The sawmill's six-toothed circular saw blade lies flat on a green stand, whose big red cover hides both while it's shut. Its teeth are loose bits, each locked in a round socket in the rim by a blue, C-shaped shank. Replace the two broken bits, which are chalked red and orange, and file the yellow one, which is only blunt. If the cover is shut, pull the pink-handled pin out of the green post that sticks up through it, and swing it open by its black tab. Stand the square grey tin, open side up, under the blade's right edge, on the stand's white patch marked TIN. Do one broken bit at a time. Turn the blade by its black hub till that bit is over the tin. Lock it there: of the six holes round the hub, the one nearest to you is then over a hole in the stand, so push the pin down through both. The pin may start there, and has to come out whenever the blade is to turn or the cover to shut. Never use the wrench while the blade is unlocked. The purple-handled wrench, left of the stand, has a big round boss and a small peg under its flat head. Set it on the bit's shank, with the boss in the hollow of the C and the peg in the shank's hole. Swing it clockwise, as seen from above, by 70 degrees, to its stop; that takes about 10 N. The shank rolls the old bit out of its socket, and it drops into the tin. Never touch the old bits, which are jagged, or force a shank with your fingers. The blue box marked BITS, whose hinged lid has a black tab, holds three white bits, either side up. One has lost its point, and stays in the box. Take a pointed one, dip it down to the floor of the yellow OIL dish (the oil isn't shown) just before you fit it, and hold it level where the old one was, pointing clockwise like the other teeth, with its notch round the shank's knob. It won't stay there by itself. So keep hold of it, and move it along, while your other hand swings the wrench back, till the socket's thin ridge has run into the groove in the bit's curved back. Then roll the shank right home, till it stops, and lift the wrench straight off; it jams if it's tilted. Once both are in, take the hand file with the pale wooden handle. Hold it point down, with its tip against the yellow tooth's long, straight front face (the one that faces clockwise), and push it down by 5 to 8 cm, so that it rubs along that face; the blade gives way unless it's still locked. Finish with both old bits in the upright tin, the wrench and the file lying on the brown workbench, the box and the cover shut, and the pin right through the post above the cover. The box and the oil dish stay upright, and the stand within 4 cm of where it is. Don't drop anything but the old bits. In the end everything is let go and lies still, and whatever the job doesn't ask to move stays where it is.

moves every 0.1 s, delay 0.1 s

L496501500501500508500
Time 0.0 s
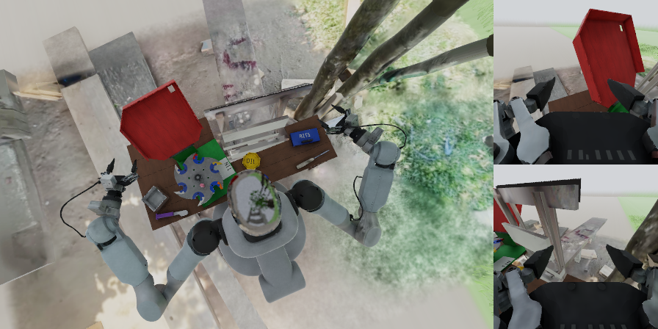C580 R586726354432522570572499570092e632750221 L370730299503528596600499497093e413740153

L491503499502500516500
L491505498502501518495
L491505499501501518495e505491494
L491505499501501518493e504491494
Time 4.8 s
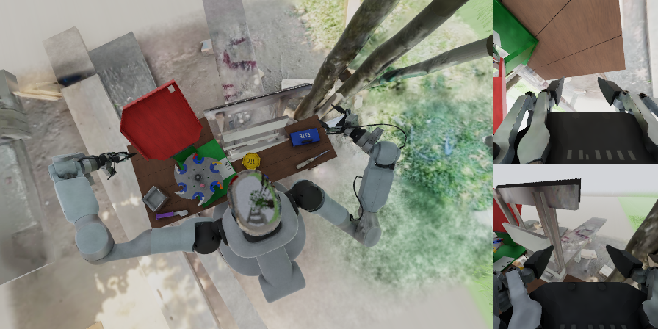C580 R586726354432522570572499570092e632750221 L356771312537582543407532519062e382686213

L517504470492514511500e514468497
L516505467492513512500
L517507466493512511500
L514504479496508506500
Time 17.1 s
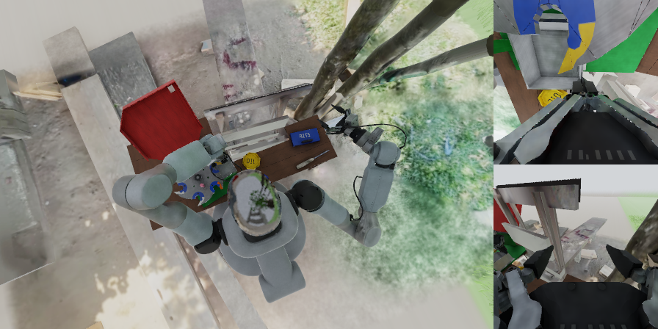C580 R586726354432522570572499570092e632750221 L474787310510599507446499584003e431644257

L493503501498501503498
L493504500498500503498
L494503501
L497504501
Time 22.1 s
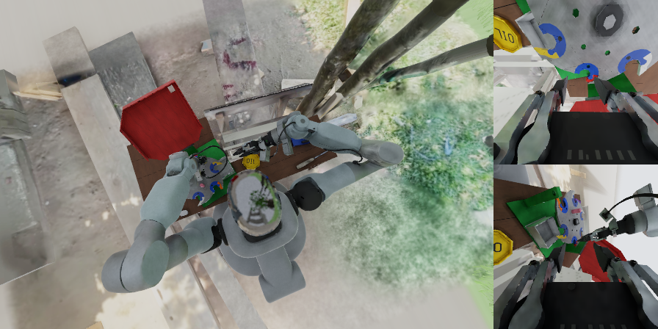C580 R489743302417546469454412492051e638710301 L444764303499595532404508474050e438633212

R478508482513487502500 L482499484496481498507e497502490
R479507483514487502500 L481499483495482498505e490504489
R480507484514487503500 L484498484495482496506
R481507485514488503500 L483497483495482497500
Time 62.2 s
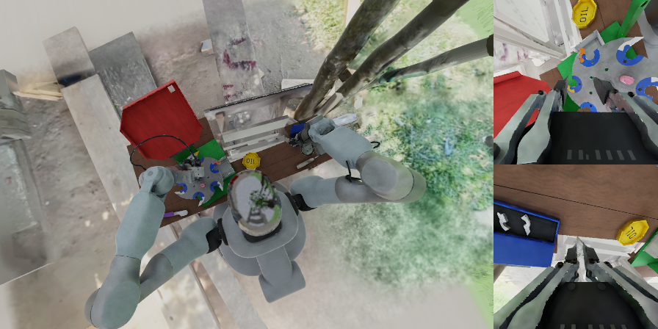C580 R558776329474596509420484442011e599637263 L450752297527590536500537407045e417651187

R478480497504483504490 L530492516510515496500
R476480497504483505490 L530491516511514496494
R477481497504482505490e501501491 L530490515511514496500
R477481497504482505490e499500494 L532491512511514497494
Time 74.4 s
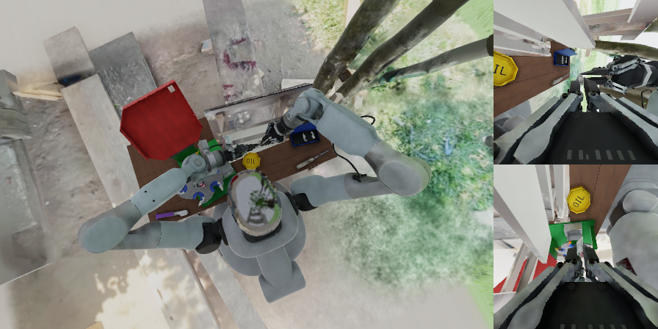C580 R519738317452583474545498411011e613646270 L515736315582541540537409519010e399658228

L500500499500500500518
L501500498500501500506
hold
hold
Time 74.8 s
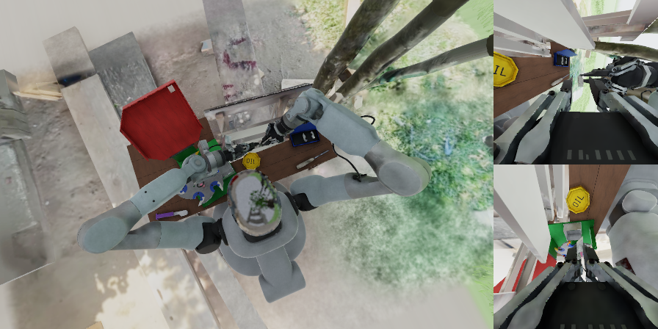C580 R519738316452583473546498411011e613646270 L515736316582541540537409519030e399658227

hold
L488494494
L476488489
L472489495497495499500
L474494499494491497500
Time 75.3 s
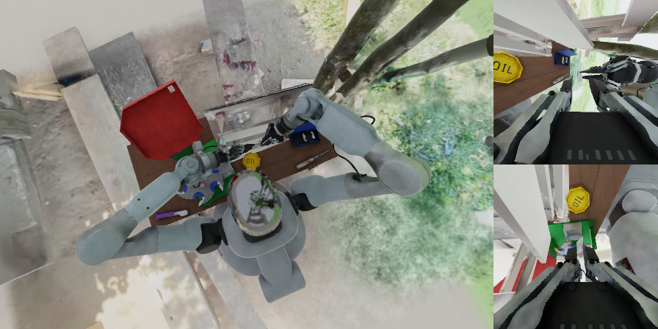C580 R519738316452583473546498411011e613646270 L508733313582541540536409520030e396661219

L476498504491488495500
L476501508489486495500
R496514501500504497490 L478502509491487496500
R492529501500509494490 L481502508492489495500
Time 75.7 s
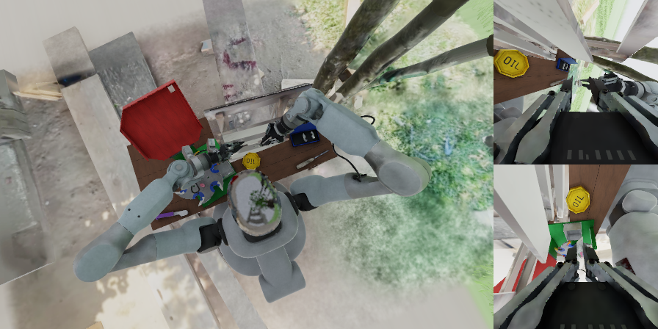C580 R518739317452584474544498410011e612645270 L498732316576542549525411538030e394665208

R493531498500508493490 L484503505493491496500
R495532497500508493490 L483502506493491496500
R494534498500509493490 L482501506492489496500
R495532496499507493490 L483502506493490497500
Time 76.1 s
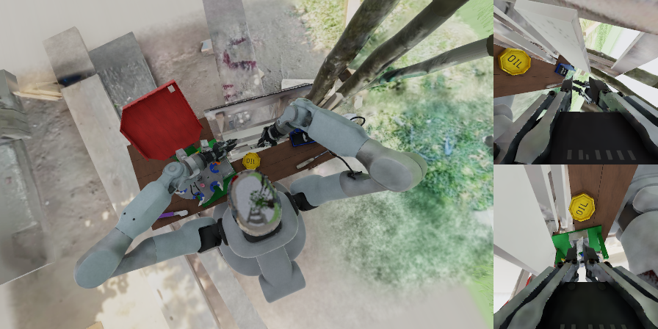C580 R515752318456588482531496405011e605641273 L491733318571543555513415550030e393667203

R496532496499508493490 L484502504494491496505
R495534497500510492490 L481502504493489495505
R497529495500507493490 L485502503493491496500
R498530494500507493490 L484502503493490496500
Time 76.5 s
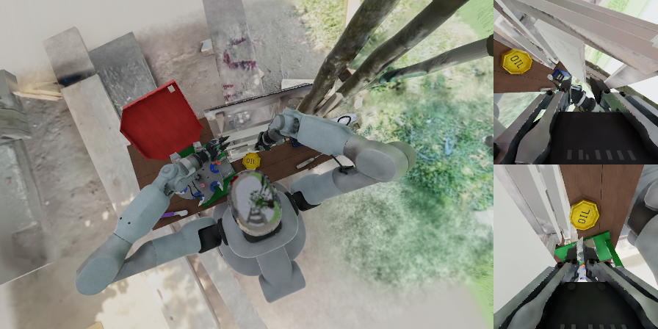C580 R513765318463592487518494402011e595637279 L483733321565545561499420560033e393669199

R497534495501510491490 L479503505492487495500
R500526493500506493490 L485502502494491496500
R501525490500506492490e479499517 L485502501494491496500
R500531490502511490490e472500522 L478503502491487494500
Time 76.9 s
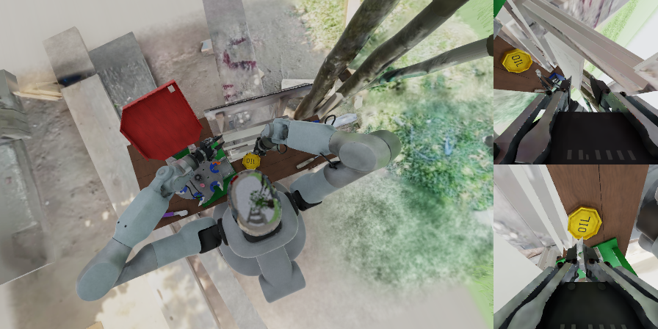C580 R512776316471595493505494400011e584635286 L476734322558547566484427566034e394671195

R501521488501505494490 L487502501494492496500
R505519485501505493490 L486501502495491496500
R505523485503510491490 L479503502492486495500
R505517485501504493490e487505518 L477504501491485494505
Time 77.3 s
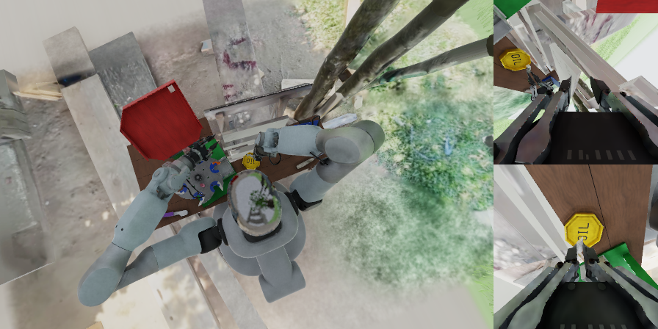C580 R513786313481598499490497401011e575635291 L468735323550551570468436569034e394672191

R503506493e512509519 L477504501491485493505e501506490
R498500498 L476504500492485493505e501506491
L476503500492485494500
L477504499492484494500
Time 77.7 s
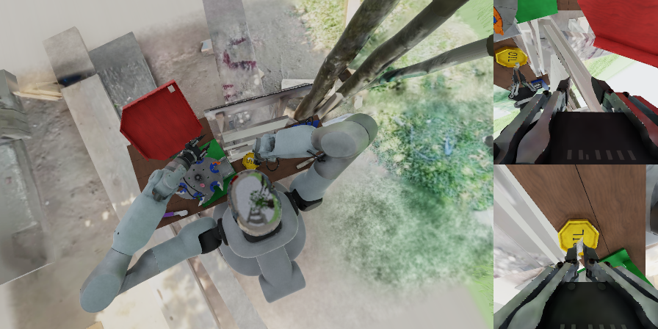C580 R514788310485599500488498401011e574637296 L458737323539556573446449567039e395673187

Re509505507 L477504499492484494500
Re510505508 L478505496492484493500
L476505495493484494500
L477506494493484494500
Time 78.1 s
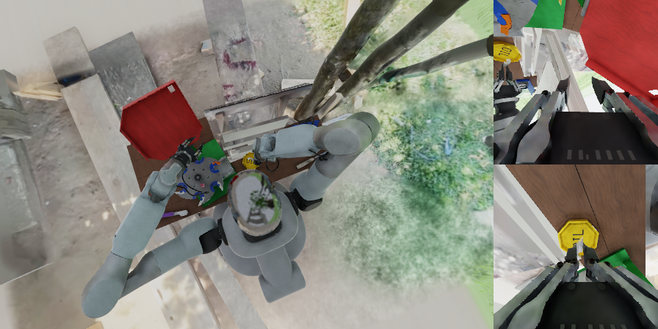C580 R514788310485599500488498401011e576638298 L448739322527561574426463557040e397672184

L478506492492484493500
L479506491492484494505e520479492
L477506491493484494505e525472493
L477507488493484494500
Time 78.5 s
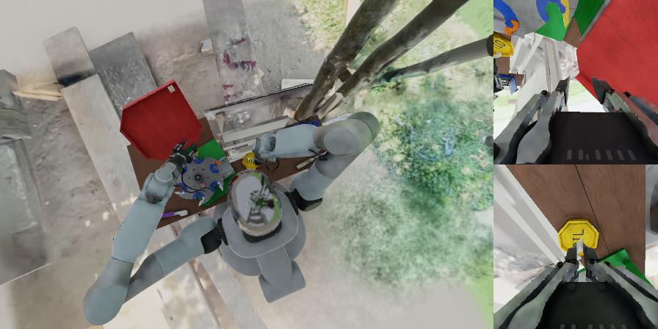C580 R514788310485599500488498401011e576638298 L439742319516567572412477541042e402668181

L477507487493483494500
L478507486494483494500e527476494
L479508485494483494500e531473496
L478510483493483495500
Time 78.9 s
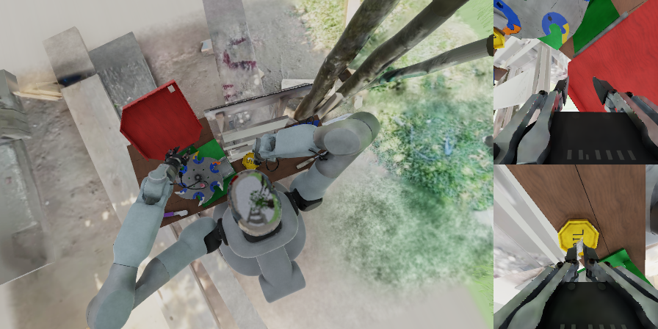C580 R514788310485599500488498401011e576638298 L430745314505573568402489519044e412659179

L480510482493484494500
L480510481494484494500e528480500
L479510481494483494500e531477503
L480511480494482494506
